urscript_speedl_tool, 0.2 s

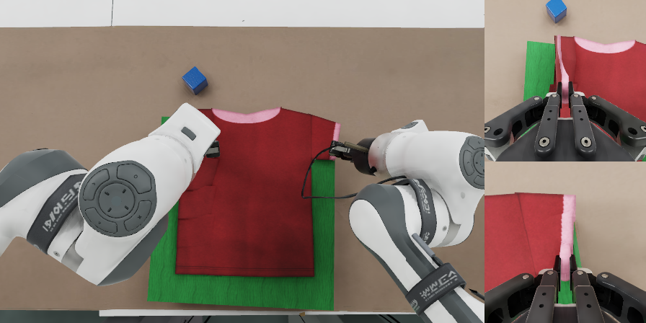R 215 736 114, -28 94 21, 92 32 -22, 11. L -108 609 108, 2 95 31, 100 -4 6, 12. Camera 863, -1 99 12, 100 1 0

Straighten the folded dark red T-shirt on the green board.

speedl(in_tool([0.000, 0.002, -0.002, 0.10, -0.01, 0.01]), a=5) # right
rq_move(255) # right
speedl(in_tool([-0.010, 0.238, 0.006, -0.08, -0.02, 0.32]), a=5) # left
rq_move(254) # left
